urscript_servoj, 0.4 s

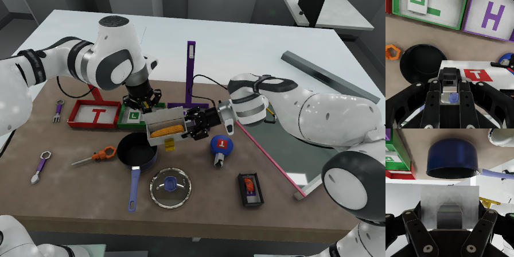R joints 16 16 7 -117 79 113 50, 473 29 174, -22 90 -37, -97 -24 0, 73. L joints -43 -7 13 -115 -2 115 -42, 491 158 255, 4 -9 -99, 26 -96 10, 23. Camera 5 0 851, 57 -2 -82, 4 -100 5
servoj([0.2794, 0.2741, 0.1196, -2.0496, 1.3711, 1.9661, 0.8720]) # right
rq_move(42) # right
servoj([-0.7544, -0.1172, 0.2302, -2.0109, -0.0263, 1.9991, -0.7277]) # left
rq_move(189) # left

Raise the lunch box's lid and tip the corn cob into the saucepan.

servoj([0.2782, 0.2712, 0.1209, -2.0521, 1.3705, 1.9653, 0.8711]) # right
rq_move(159) # right
servoj([-0.7419, -0.0869, 0.2291, -1.9765, -0.0449, 1.9773, -0.6821]) # left
rq_move(255) # left
